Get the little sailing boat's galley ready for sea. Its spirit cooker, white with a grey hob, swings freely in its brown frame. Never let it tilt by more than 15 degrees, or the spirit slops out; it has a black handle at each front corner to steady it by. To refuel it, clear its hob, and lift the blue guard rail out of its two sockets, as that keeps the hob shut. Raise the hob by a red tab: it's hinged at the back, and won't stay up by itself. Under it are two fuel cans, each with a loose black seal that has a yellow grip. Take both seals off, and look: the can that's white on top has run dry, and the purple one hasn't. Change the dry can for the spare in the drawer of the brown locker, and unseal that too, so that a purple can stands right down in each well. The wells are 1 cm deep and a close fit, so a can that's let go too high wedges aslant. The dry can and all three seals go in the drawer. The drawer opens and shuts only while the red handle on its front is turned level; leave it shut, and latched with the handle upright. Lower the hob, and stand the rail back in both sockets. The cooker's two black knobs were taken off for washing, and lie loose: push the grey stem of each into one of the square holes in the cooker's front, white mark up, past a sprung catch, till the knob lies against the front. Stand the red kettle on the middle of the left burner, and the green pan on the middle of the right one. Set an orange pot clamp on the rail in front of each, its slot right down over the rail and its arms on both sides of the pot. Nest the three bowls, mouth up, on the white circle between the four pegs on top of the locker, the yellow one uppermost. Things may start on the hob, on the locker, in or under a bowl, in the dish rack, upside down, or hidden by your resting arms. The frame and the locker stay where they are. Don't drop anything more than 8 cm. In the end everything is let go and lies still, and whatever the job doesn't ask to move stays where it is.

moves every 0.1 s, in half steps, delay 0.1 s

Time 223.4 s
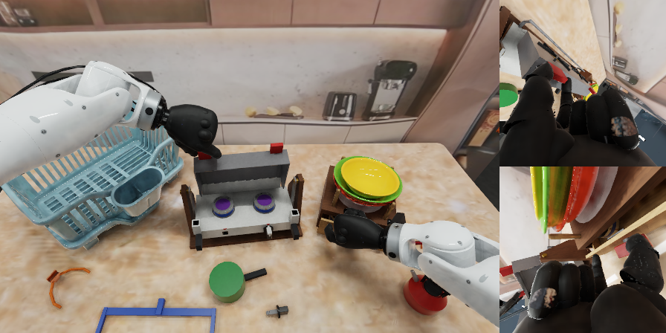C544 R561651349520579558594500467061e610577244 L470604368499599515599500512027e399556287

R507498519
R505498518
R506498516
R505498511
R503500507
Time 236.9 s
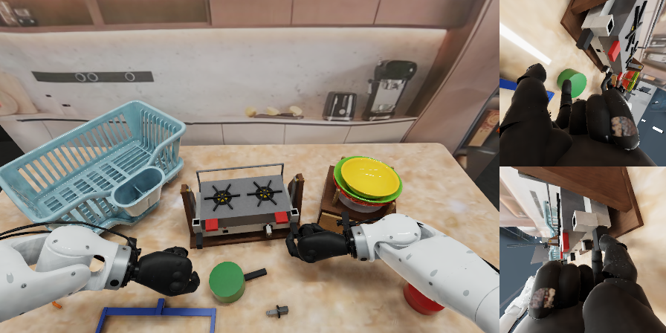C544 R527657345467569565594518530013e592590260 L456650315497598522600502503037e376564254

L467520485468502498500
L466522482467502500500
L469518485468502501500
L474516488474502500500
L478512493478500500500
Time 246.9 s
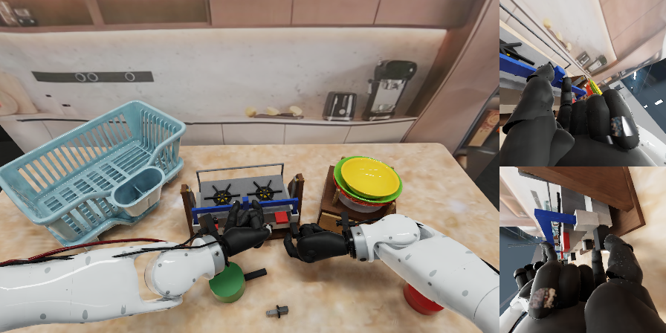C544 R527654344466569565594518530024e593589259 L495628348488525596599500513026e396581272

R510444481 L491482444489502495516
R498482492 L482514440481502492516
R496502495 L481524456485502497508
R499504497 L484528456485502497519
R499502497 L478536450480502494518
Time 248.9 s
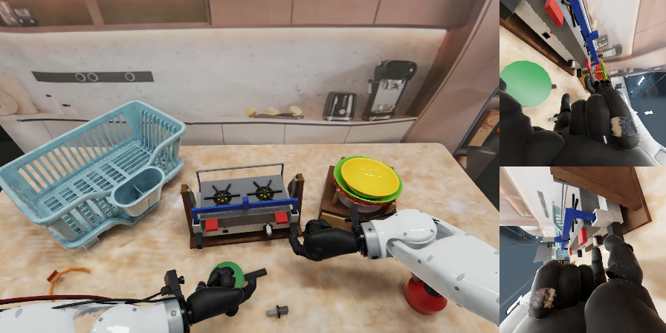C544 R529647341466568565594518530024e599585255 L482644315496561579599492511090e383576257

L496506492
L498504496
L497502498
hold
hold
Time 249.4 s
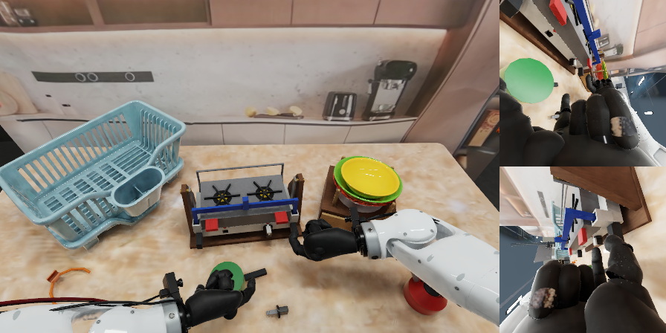C544 R529647341466568565594518530024e599585255 L482644315496562579599492511090e383576257

hold
hold
L498528511499502502500
L497556522
L495544518
L497530512
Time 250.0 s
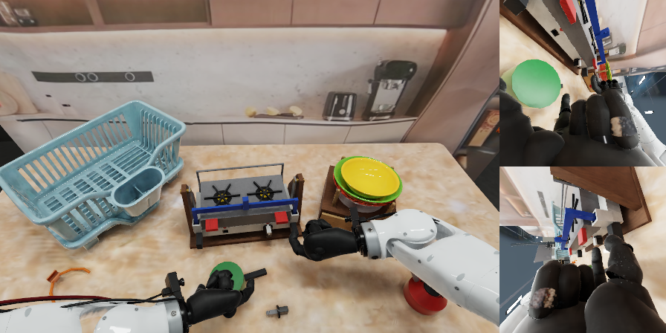C544 R529647341466568565594518530024e599585255 L481651317497562578599493510090e385578258

L500530514
L500524512
L498514506
L501506503499500502470
L502502501499500502470
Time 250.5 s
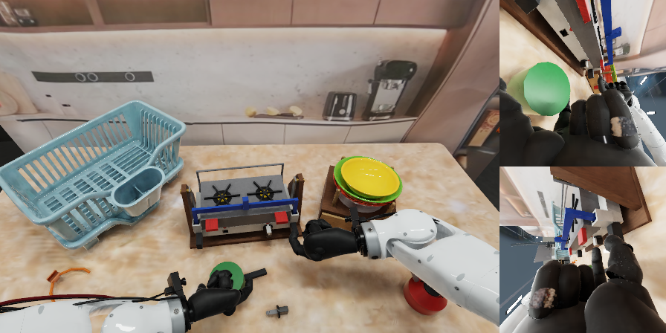C544 R529647341466568565594518530024e599585255 L481656319496562578599493510077e387580260

L502500501500500500489
L503500502500500500490
L503500502500500500490
hold
L501488503
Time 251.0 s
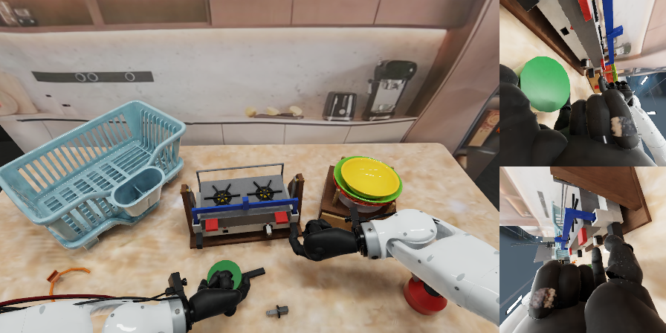C544 R529647341466568565594518530024e599585255 L481656319496563578599493510076e386580259

L499476502
L500452500
L501434503
L503454502
L503482502
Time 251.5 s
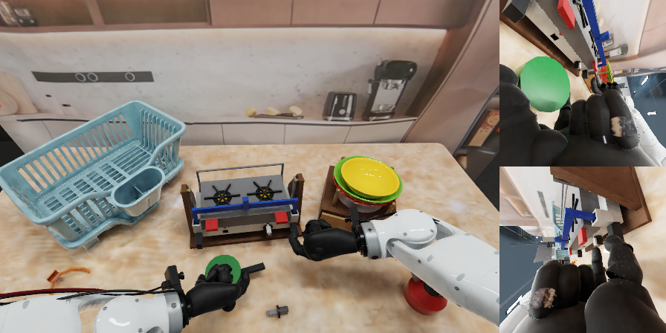C544 R529647341466568565594518530024e599585255 L482646319496563578599493510076e384576259

hold
hold
L497500498488496490490
L495500497474492481490
L494498501471490479490
L494498501472490477490
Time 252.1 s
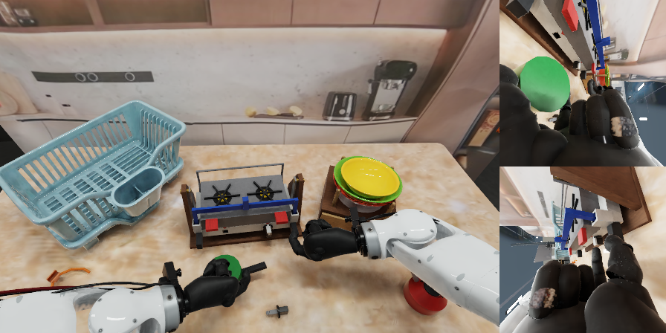C544 R529647341466568565594518530024e599585255 L481646319501574567597484516076e383575258

L494500501474490478490
L493502500473490480490
R489498488487502508500 L493500500471490479490
R478494476473504518500 L492500502471490479490
R474492471470504521500 L492502502473490480490
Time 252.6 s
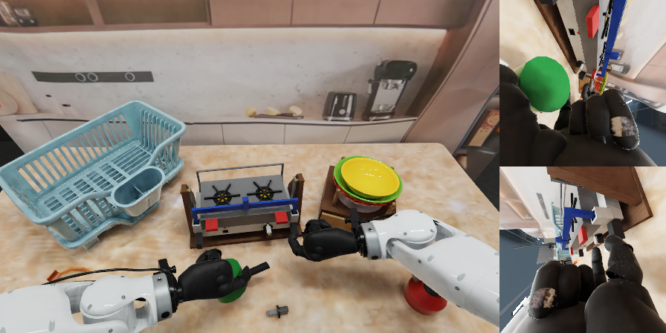C544 R527647339463572559593527526024e599586254 L480646318513589544591471531076e381574257

R475490472470504521500 L492502502474490478490
R475488472471504522500 L492502502472490477490
R474490471471504522500 L490502501471490479490
R474490471470504521500 L490502501472490481490
R474490471470504521500 L492504502473490480490
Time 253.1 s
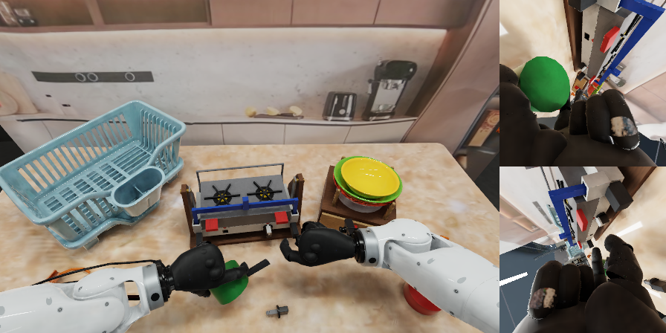C544 R520645331451578539586549511024e598588252 L479647317529593521580464548076e381574255

R473490472471504522500 L493504500473492480490
R474490471470504521500 L491504499471492479490
R474490471470504521500 L493502500471490479490
R475490472470504521500 L492504502471490479490
R474492471469504522500 L493504500471490479490
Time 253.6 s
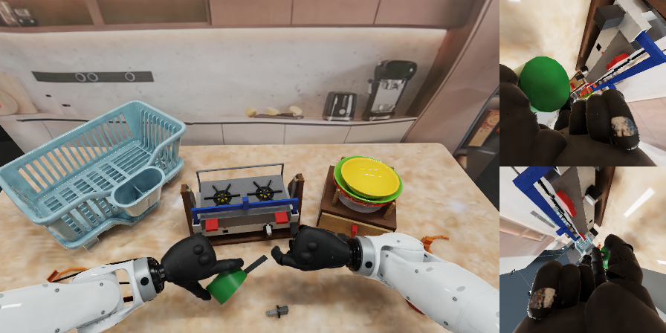C544 R514642323437575519575565491024e597591249 L478647317548588499568464564076e381575254

R474490471471506522500 L494504498473490480490
R474492471470506521500 L497504498471492479490
R474490471470504521500 L496504499471492479490
R475490472470504521500 L494502501471490479490
R474490471469504522500 L497504498471490479490
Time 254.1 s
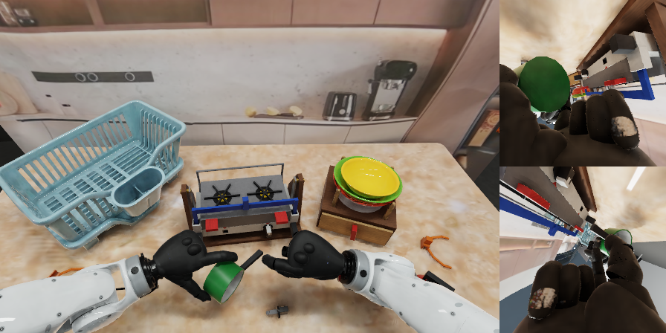C544 R508640316423564502560573467024e595595244 L476647316565573481555472579076e381576253

R474492471470504521500 L497504498471490479490
R474492471470504521500 L497504498471490479490
R473492472472506520500 L496504499471490479490
R472496474475504520500 L497504498471492479490
R469502482485502512500 L496502499478494483490
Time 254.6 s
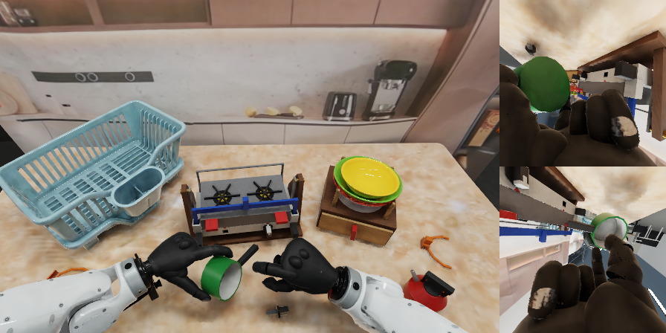C544 R501638309413547489545571445024e593598239 L475648315580551470543486589076e382579252

R471510493495502504500 L496502499486494488490
R476510496 L498502499489496491490
R483510496 L501502498491498492490
R487508498497500501500 L500500500493498496490
R487508498 L499500502493498496490
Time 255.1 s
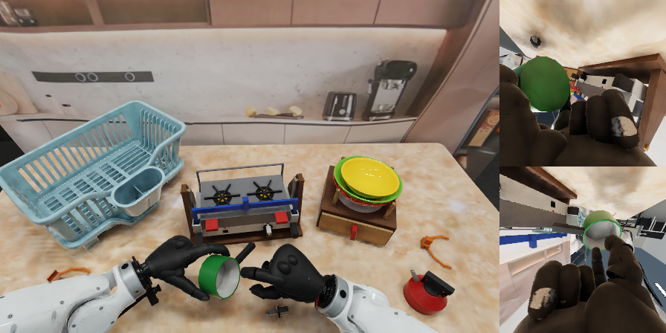C544 R495640307412545489543570443024e589601238 L475648315585542468539491592076e383580252

R489506498 L500500500495498497490
R494504501 L498502499486494488490
L497502498473492480490
L495506497469492477490
L497506498471490479490
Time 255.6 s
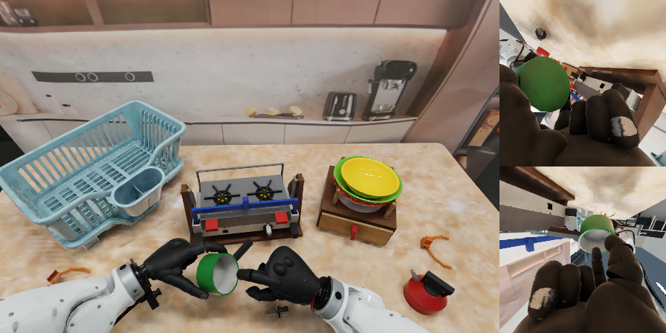C544 R494640307411545488543570443024e588601238 L474648315591524467533503594076e384581252

L498506496471490479490
L496504495471492479490
L497504498483496489490
hold
hold
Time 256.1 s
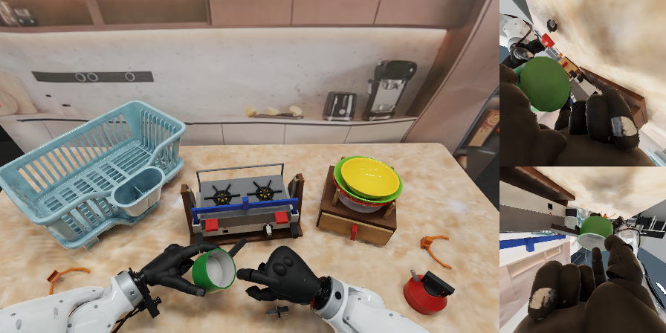C544 R494641307412545488543570443024e587602239 L473649314595506470529516594076e385583251

hold
R487506501502496501500
R476512503502494504500
R475512505502494504500
R482512505503494502500
R486508503
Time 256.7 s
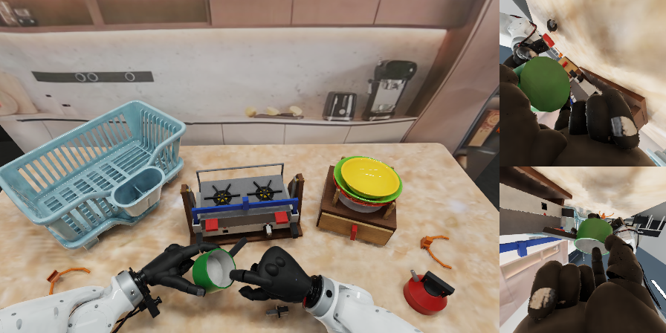C544 R489643308411544486544572446024e583604242 L473649314595506470529516594076e385583251

R488508500
R488506497
R487506498
R489504498
R494504498
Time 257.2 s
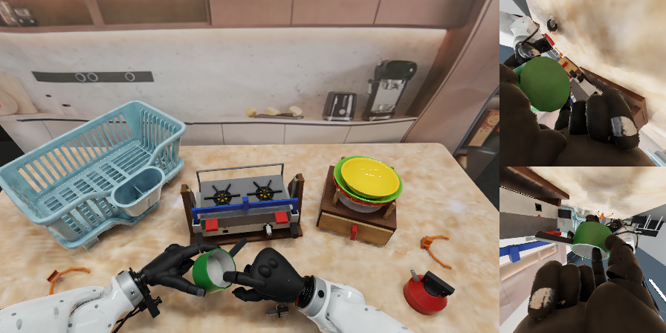C544 R486645307411544485544572447024e580605243 L473649314595506470529516594076e385583251

R494504498
R496502499500500500472
R498500499500500500472
hold
hold
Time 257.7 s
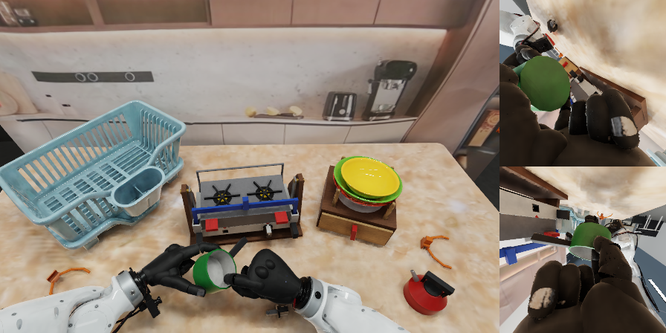C544 R485645307411544485544572447001e580605243 L473649314595506470529516594076e385583251

hold
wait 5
L500500500500500500522
L500500500500500500522
L500500500500500500511
hold
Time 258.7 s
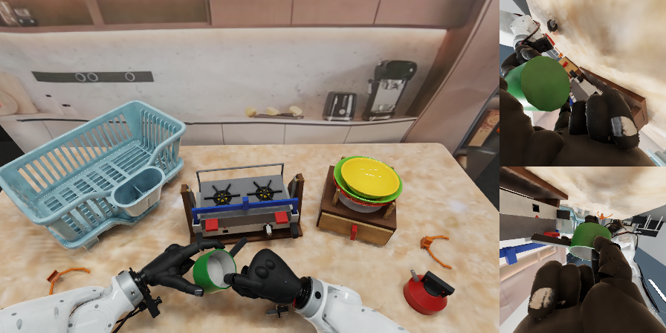C544 R485645307411544485544572447001e580605243 L473649314595506470529516594090e385583251

hold
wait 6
R516478498
R530458498
R538440518500500493500
R537432534499500487500
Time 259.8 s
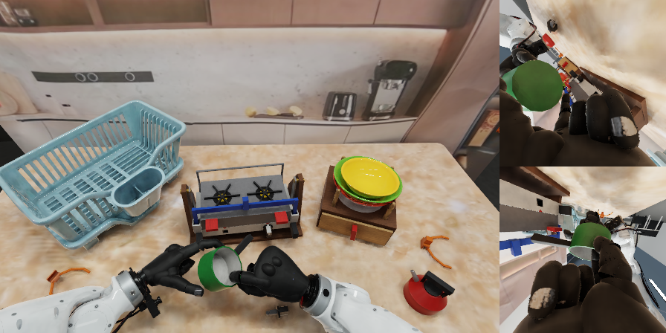C544 R490639308413546484547570446001e586602242 L473649314595506470529516594090e385583251

R535422559502500479500
R532422576501498472500
R530414585501498472500
R532416586500498471500
R533420584501498469500
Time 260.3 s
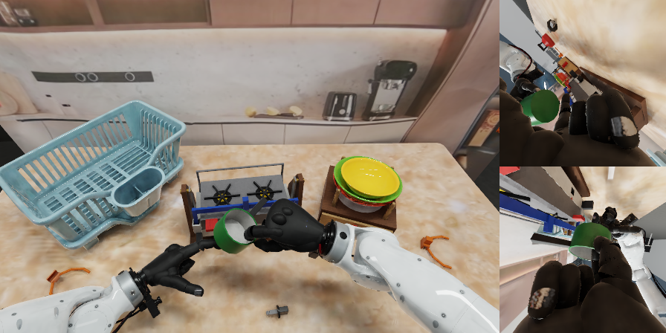C544 R499622325427565481563554444001e595593249 L473649314595506470529516594090e385583251

R533420584503500471500
R529442579501500472500
R528466574501500472500
R520482556500500481500
R518502550499500483500
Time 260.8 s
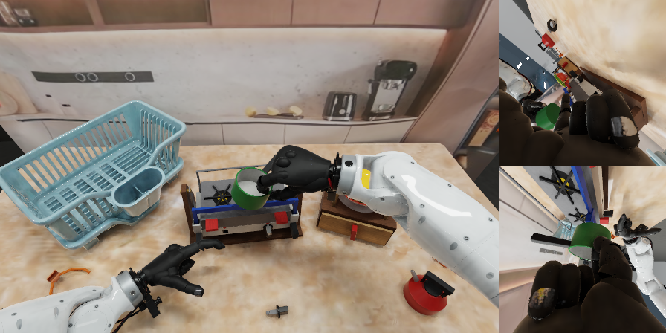C544 R507610343445581480574537444001e595584262 L473649314595506470529516594090e385583251

R520524554497502479500e486472546
R520524554499502480500e486470546
R516524544499502483500
R511522534499502487500
R510520525499500490500
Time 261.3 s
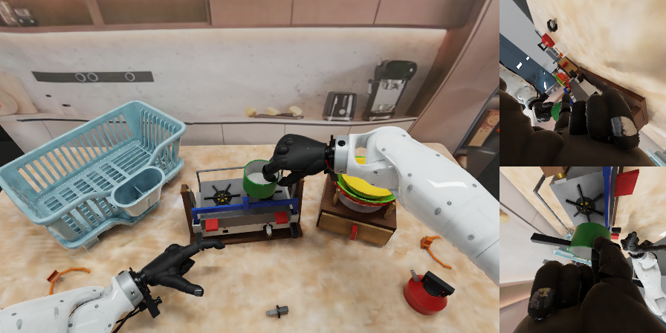C544 R511617354458589480578524443001e592580271 L473649314595506470529516594090e385583251

R507516522499500490500e495480523
R505510518499500494500e498476521
R505508515499500494500
R507510514499502494500
R502508511501500496500
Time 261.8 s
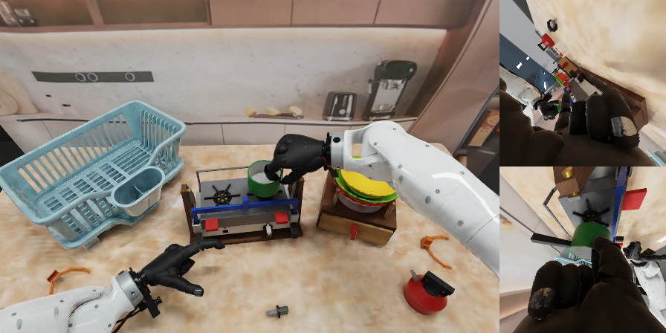C544 R513620358464591479579518442001e590576275 L473649314595506470529516594090e385583251

R502508511501500496500
R501506513501500496500e497480515
R499502509e501480513
R502500504
R505500503
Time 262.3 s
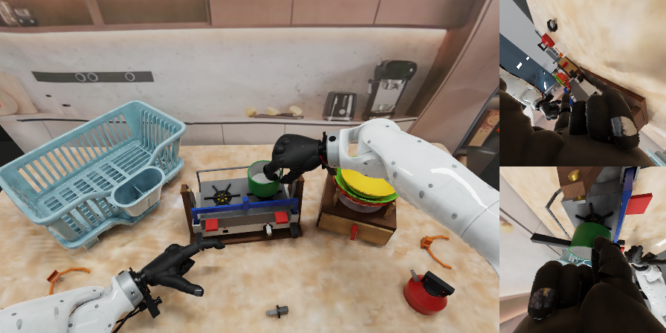C544 R514622359467592479580516443001e589575277 L473649314595506470529516594090e385583251

R502498504
R501498503
R501498503
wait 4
R501514503499498502500
R502526504498494503500
R500524500496494502500
R497518501
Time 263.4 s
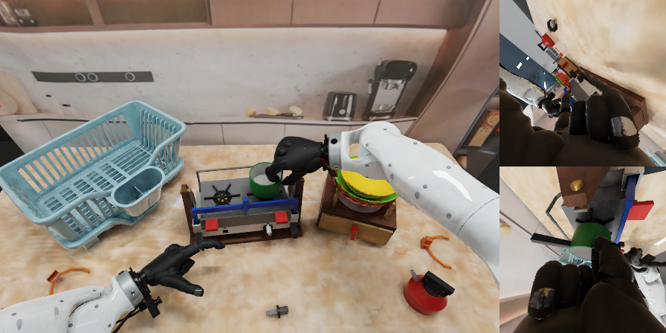C544 R514625360466591477581517444001e588574278 L473649314595506470529516594090e385583251

R497516501e500490507
R497518498e503488507
R501516498
R504516501
R500514500
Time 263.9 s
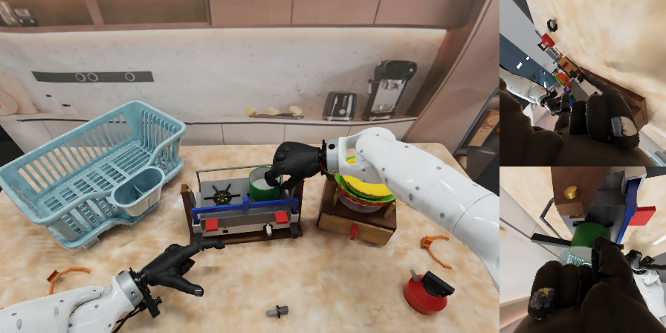C544 R515629360466591477581517444001e587573280 L473649314595506470529516594090e385583251

R497514498
R495510497500500500525
R498506496500500500525e503492502
R498504496500500500513e503492502
R501504498
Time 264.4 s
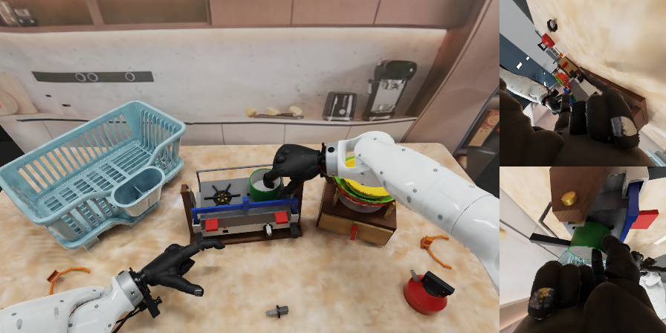C544 R514630360465591477581517444019e587573280 L473649314595506470529516594090e385583251

hold
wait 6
R506470502 L509500497510506507500
R511442505 L516502494520512513500
R512436510 L518500498517510511500
R515458495495504508500 L522500495519512515496
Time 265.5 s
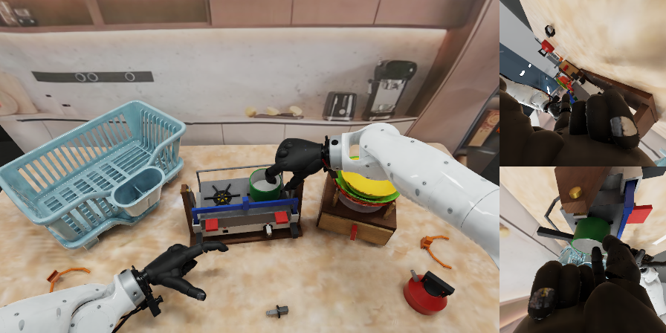C544 R516623361466591477581517444019e590571279 L475649314593515465533509594090e385583252

R520474480487510516500 L525500490526516519500
R530498465482516520500e543496464 L529496493527516518500
R530514455480516523500e545500458 L529500493527516518500
R531526446477516521500 L530500491527516518495
R528524447476516522500 L530498491527516518495
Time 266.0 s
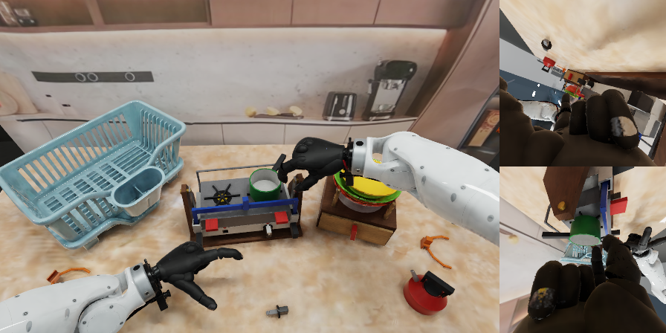C544 R522621352445578469569521431020e599570271 L482651311582541459547494588086e386583254

R528522447477516523500 L530498491527518518500
R529520449477518523500 L528500490527518520500
R529520449477518523500 L527500492527516520496
R529520449477516523500 L530498491527516518500
R529520449476516525500 L530500491527518518500
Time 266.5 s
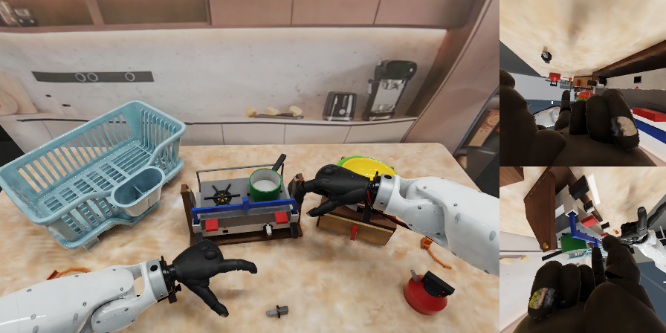C544 R529625340425556465553519417020e606571259 L488651309566565462562483577080e387582257

R529520449476518525500 L528500490526518519500
R528524447476518522500 L528500490527516520495
R528524447476516522500 L531498489528516519495
R528524447477516523500 L531498489527518518500
R528524447477516523500 L530498491526518519500
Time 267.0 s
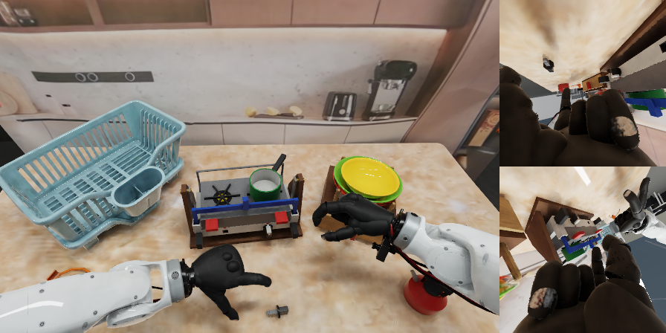C544 R536628328409530470535512407020e611571249 L495652306546584472577478561074e389582261

R527524444475516524500 L530500491526516519495
R526522445475516524500 L529498488527518518495
R526522445476516522500 L529498488527518518500
R526520450479516522500 L527498492525514516500
R516514465486510515500 L519498493515510510500
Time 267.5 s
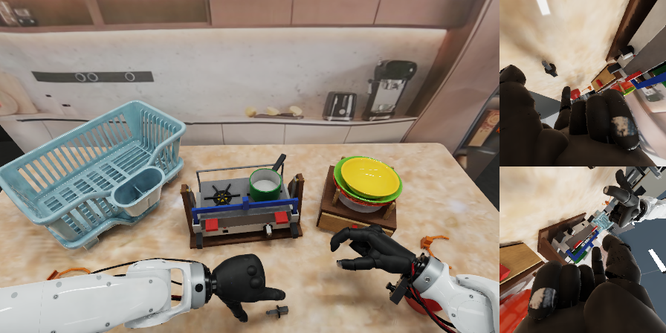C544 R543633316402504481519498402020e613571242 L502653304527596488588481543069e392582265

R507510483492504504500 L520500492516512513496
R502502497 L522502493526514519500
L529498488525516516500
L524498489520514513500
L517500492517512511500
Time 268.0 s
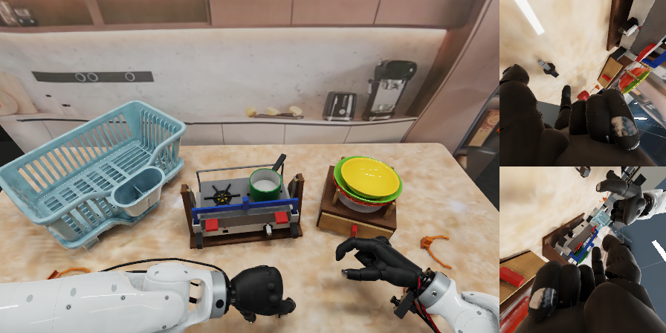C544 R544634314402501482518495402020e614571241 L507653303513599505595486529065e395582269

L511500495508506505500
L511500495507506507495
L513500494512508510495
L517498492515510510500
L514500493513508509500
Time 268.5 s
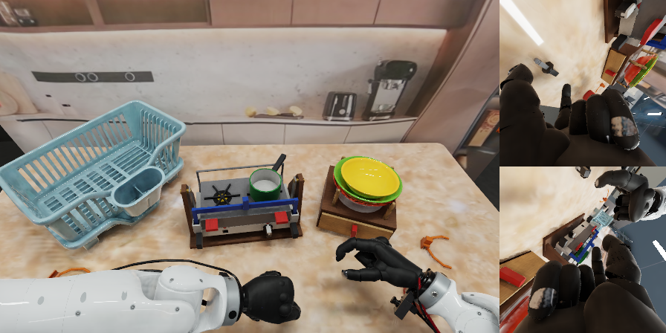C544 R544634314402501483517495402020e614570240 L510654302505599515597492521059e398583272

L508500496507504504500
L504498498
hold
hold
L502524504
L504548508499500502500
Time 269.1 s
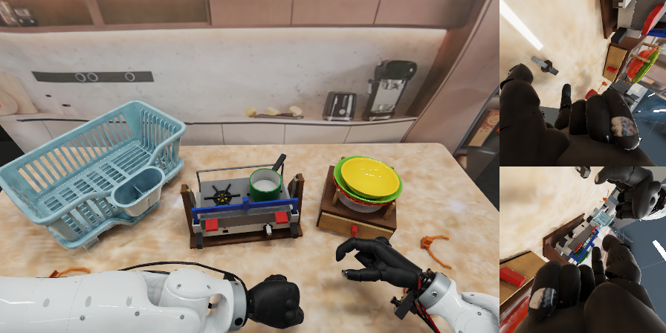C544 R544634314402501483517495402020e614570240 L511655302504598518598492519059e400583273

L500550512
L496536517
L497522512
L498514503
L502508494500500500493
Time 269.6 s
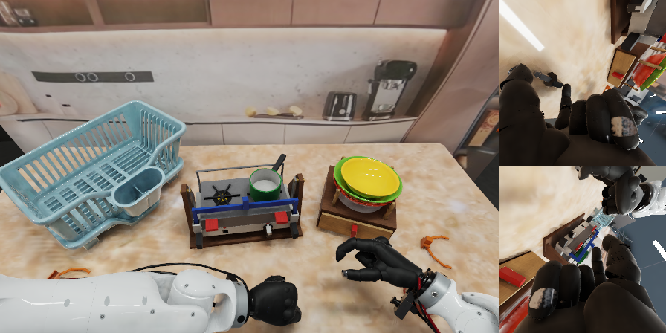C544 R544634314402501483517495402020e614570240 L511663304503599517598494520059e403586274

L504508491500500500493
L504506491500500500492
L501506491500500500495
L501504496500498500460
L501504496500498500460
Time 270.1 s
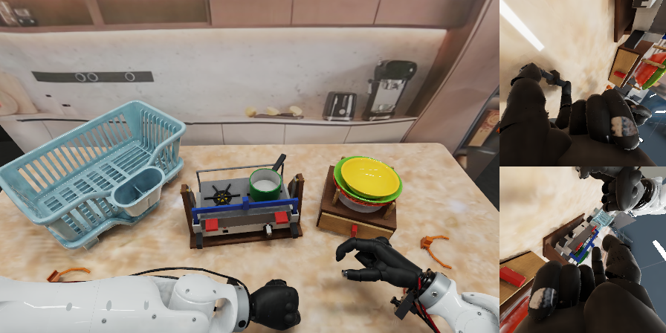C544 R544634314402501483517495402020e614570240 L512664303503598517598494520047e404587273

L501502496500500500460
L499502497500500500460
L499504497500500500460
L499494497
L499484497
L498464499
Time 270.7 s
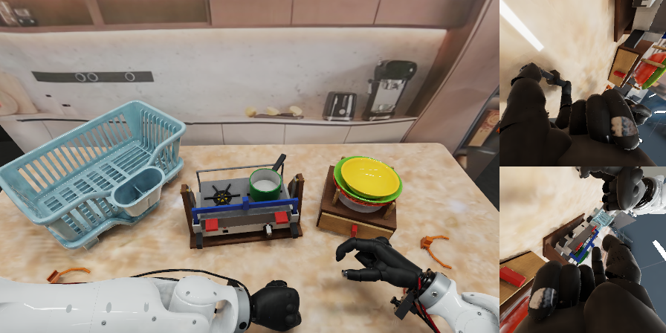C544 R544634314402501483517495402020e614570240 L512663301503599517598494520047e403586273

L498452503
L501464506
L502486504
L497498505
L497498505
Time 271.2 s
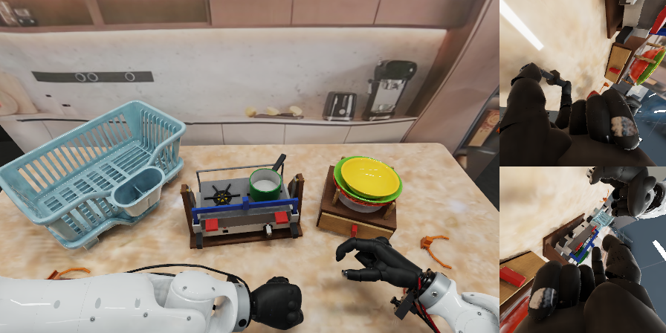C544 R544634314402501483517495402020e614570240 L512657302503598517598493520047e401584273

L498498503
L499498504
L499498504
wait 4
L491494503502498487490
L482490505504496472490
L475494505505494467490
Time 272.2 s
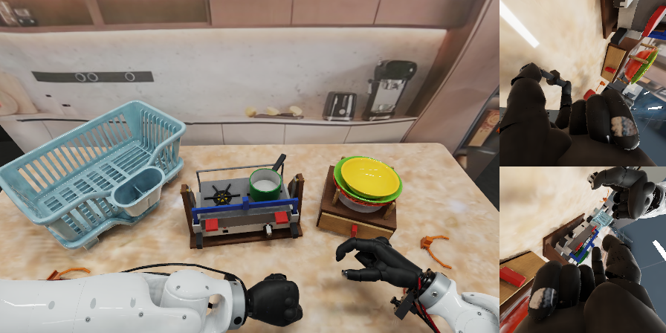C544 R544634314402501483517495402020e614570240 L510655303514597519596482521047e399584271

L476494503504494469490
L477494506505494470490
L477494506506494468490
R472512499 L478496505504494472490
R446526495503498499500 L480498506504494476490
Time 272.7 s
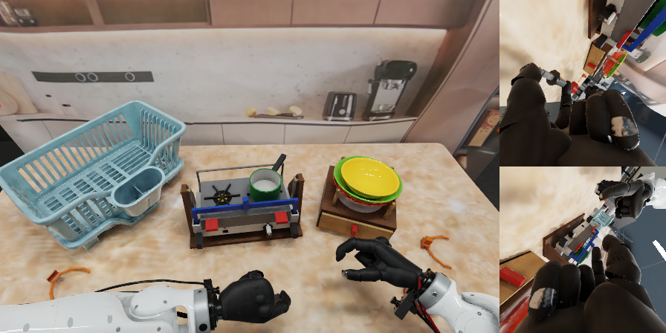C544 R543635314401502483517495402020e613572241 L505652305540588525586454524047e393586263

R436526492 L485496505503496481490
R439528494 L483498503503496481490
R441532495 L482496505504496476490
R442528493 L483500503503496481490
R448524495 L486498503503496481490
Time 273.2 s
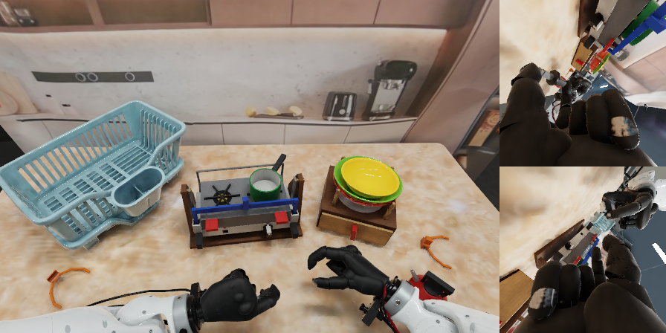C544 R527642312402502482518496402020e608580243 L500650306556578530574438525046e393589259

R453520495 L491494503504496479490
R457516496 L491498503504496483490
R469512496 L494500501503498488490
R473508497 L494498501502498489490
R476504496 L494498501500498488490
